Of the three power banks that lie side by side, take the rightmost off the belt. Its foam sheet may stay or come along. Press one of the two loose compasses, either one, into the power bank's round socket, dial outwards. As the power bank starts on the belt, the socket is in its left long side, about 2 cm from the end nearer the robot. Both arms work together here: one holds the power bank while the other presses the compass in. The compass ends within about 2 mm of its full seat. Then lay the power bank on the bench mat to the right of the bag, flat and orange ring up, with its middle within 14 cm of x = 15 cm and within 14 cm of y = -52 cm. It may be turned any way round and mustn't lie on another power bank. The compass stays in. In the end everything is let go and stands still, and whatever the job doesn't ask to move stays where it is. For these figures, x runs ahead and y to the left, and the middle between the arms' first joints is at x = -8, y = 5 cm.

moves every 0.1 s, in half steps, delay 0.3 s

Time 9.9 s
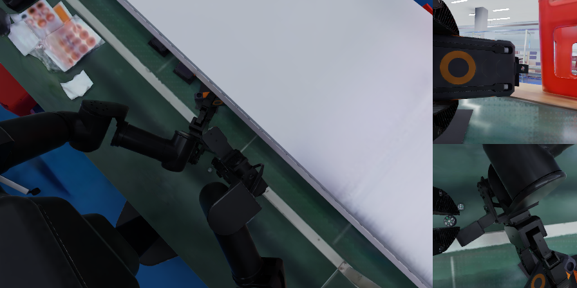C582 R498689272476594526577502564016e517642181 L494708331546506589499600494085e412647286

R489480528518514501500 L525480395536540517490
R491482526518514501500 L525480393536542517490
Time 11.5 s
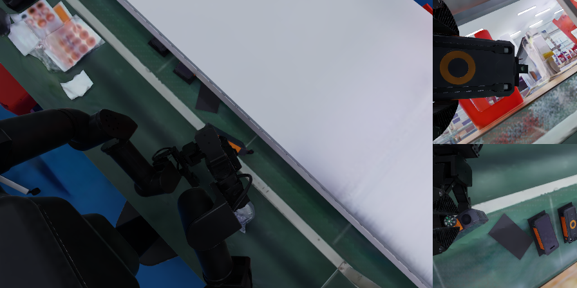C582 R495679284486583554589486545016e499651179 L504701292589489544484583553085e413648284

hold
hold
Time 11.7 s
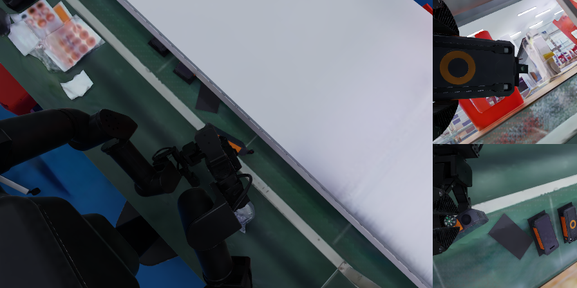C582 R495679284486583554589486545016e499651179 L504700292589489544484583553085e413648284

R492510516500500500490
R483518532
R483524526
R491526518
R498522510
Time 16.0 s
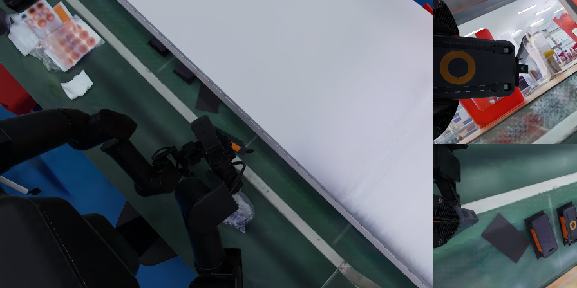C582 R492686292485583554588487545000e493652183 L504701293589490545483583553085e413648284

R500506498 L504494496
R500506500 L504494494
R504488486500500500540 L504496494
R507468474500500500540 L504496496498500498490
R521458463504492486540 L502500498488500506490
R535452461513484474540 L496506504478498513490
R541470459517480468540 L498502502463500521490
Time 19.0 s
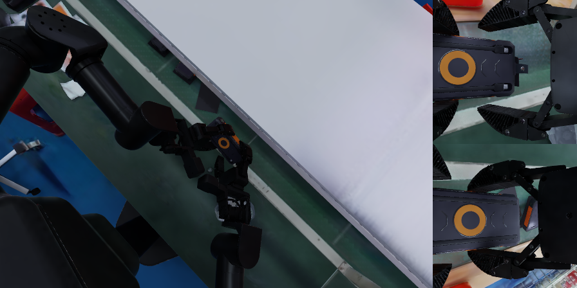C582 R508701284498549587564434539101e498644147 L504702289569572507435566461085e404613324

R502500500500500500460
R502500500500500500460
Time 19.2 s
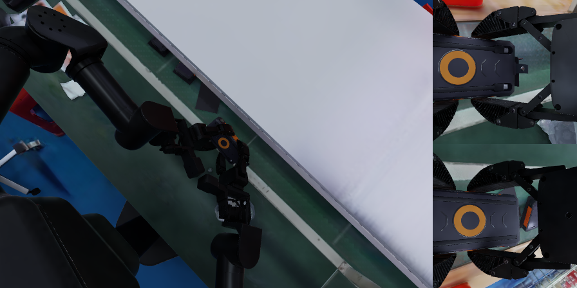C582 R508702284498549587564434539085e498644147 L504702289569572507435566461085e404613324

R502500500500500500460
hold
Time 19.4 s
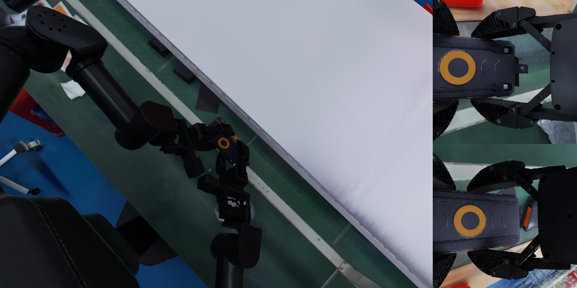C582 R508702284498549587564434539085e498644147 L504702289569572507435566461085e404613324

hold
hold
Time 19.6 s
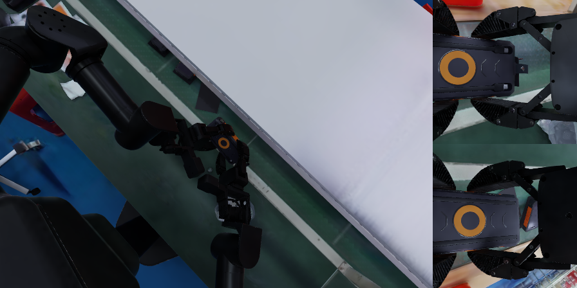C582 R508702284498549587564434539085e498644147 L504702289569572507435566461085e404613324

hold
L500500500500500500522
L500500500500500500522
L500500500500500502519
R498496502 L498504500500500502510
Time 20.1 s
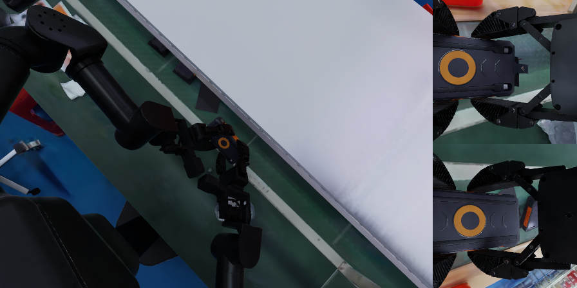C582 R508702284498549587564434539085e498644147 L504702289569572507435566461085e404613324

R498496502 L496506500
R498496502 L496504498
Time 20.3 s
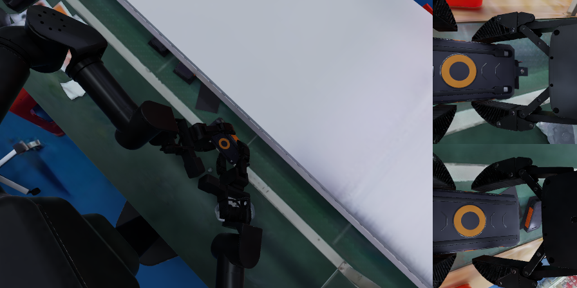C582 R509703284498550587564434540085e498644147 L504701289569572507436566461103e404613325

R498496502 L498504498
R498496502 L498504500
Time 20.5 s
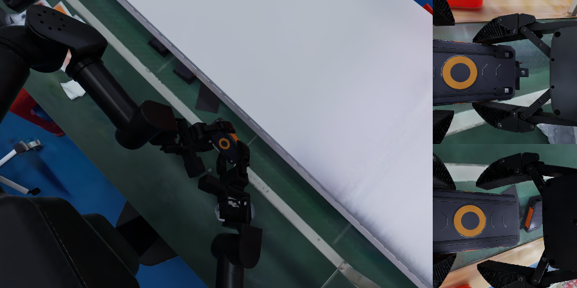C582 R509703284498550587564434540085e498644147 L504701289569572507436566461106e404613325

R506496490496504504490 L486490498
R515496478492506508490 L474476499
R533494457488512516490 L460462503
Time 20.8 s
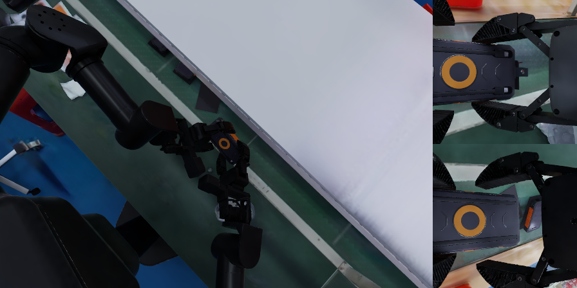C582 R509702284498550587564434539085e498644147 L504701289569572507436566461106e404613325

R546494441483516522490 L450454509
R560492420477522525490 L439456522
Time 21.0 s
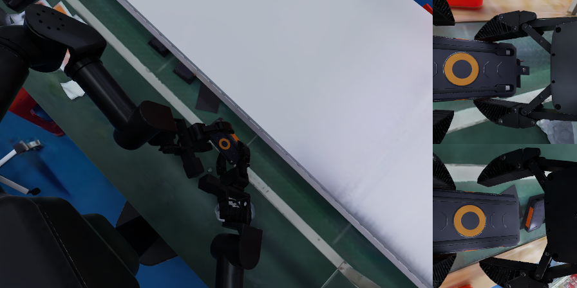C582 R510702282498552585567437540085e498643145 L502699289569572507435565461106e402611325

R567492406473524529490 L437458534
R573494394475524529490 L443468540
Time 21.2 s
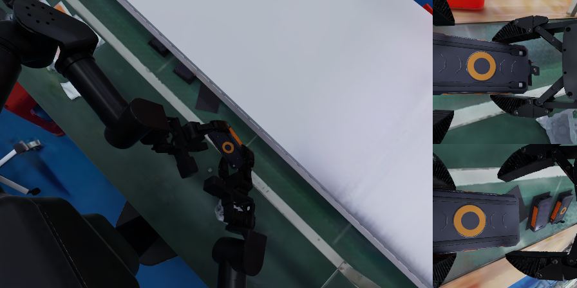C582 R514701276498557582574446539085e498641142 L496695290569572507435565461106e397608327

R575498388477524527490 L451476541
R576508382477524525490 L463484533
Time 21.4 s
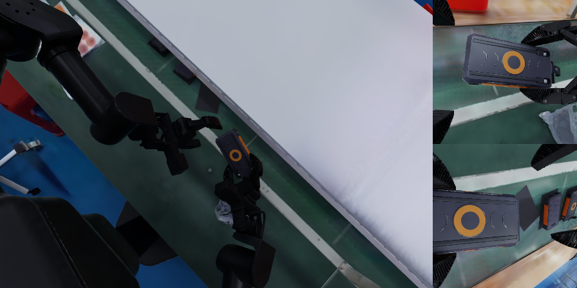C582 R520701267498565576583459537085e498639137 L490691293569572507435565461106e390604329

R572512382479522523490 L473488525e454486493
R568518378483520520490 L488492510e474498495
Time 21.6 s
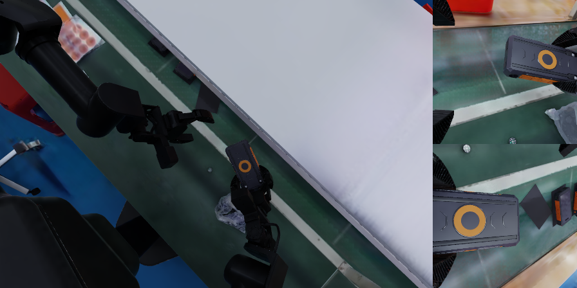C582 R526701259497569572588468534085e498636134 L486689296569572507435565461106e384600329

R566526374486520516490 L496498502
R560534372488518514490 L502498496
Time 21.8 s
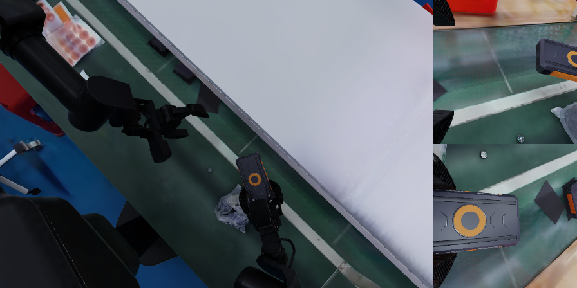C582 R534702244495575566594482528085e498632129 L482687300569572507435565461106e378597329

R556536374490516512490 L502496498
R552542371492516510490
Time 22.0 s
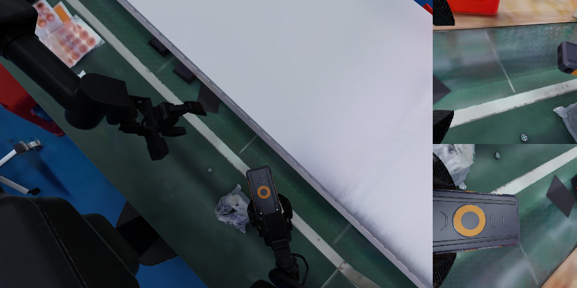C582 R541704232495578563597488522085e497629125 L481687300568572508435565461106e376597328

R548544371494514508490
R546546371496514506490
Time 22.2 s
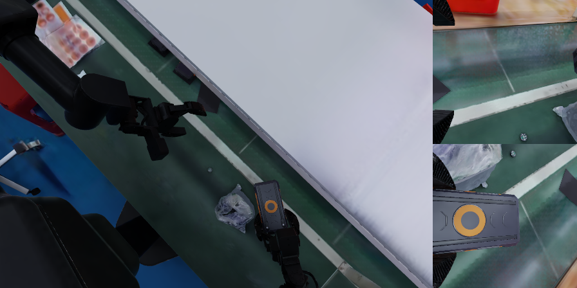C582 R545706223495579561598492518085e495627122 L481687300568572508435565461106e376597328

R546548371496514504490
R544548371496514506490
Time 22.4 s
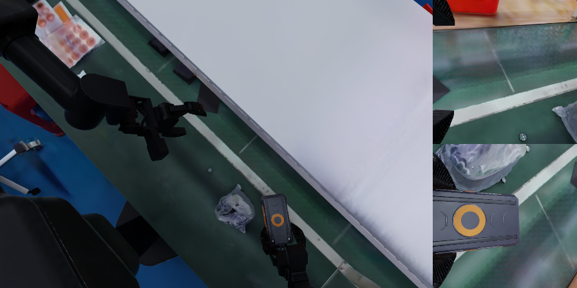C582 R551711208496580560599495513085e492624120 L481687300569572507435565461106e376597328

R544548371496514506490
R539554395498512504490
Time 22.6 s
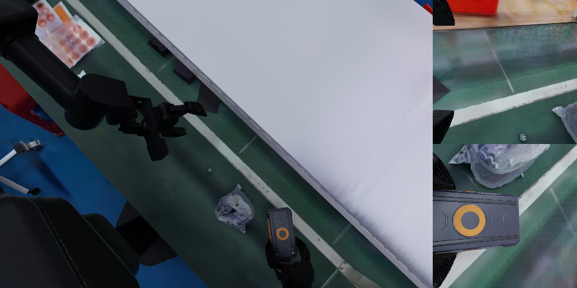C582 R555714199498580559599496510085e491624119 L481687300569572507435565461106e376597328

R530558421498508504490
R515558456
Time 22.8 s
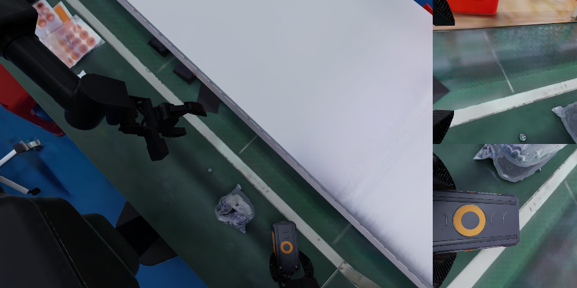C582 R560720183499581558600498504085e492624119 L481687300569572507435565461106e376597328

R507556480
R502540496
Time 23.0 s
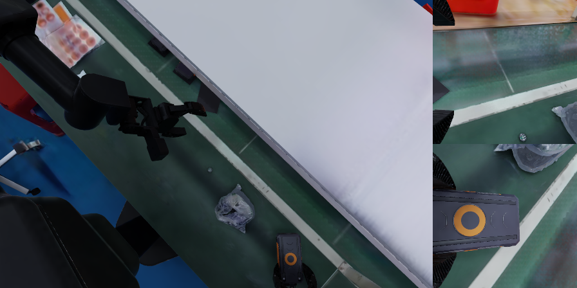C582 R563726175500581558600499502085e494626121 L481687300569572507435565461106e376597328

R500528500
R500518498
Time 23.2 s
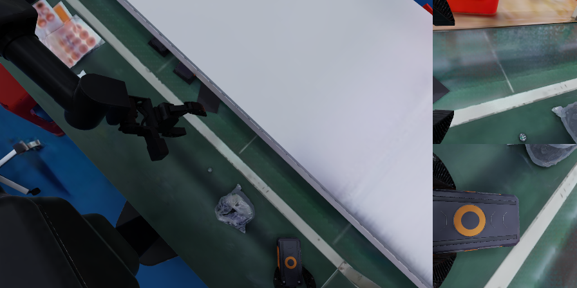C582 R564732172500582557600499502085e496628124 L481687300569572507435565461106e376597328

R500514498
R500508498
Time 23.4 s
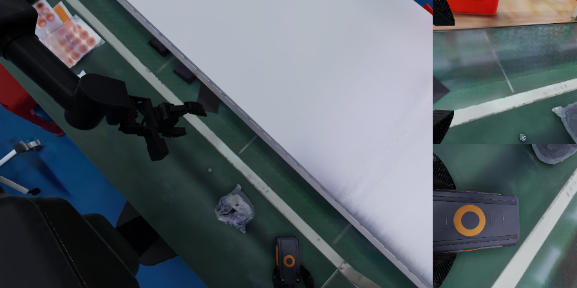C582 R564735172500582557600499501085e497630127 L481687300569572507435565461106e376597328

R500506498
R500506498
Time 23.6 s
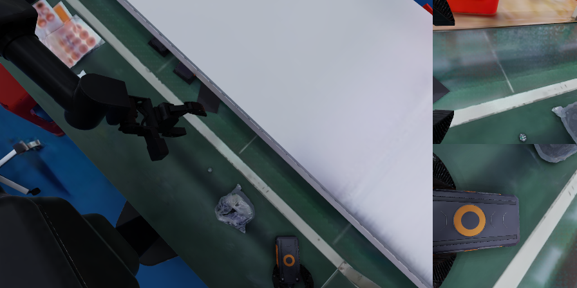C582 R564735172500582558600499501085e498631127 L481687300569572507435565461106e376597328

R500506498
R500506498
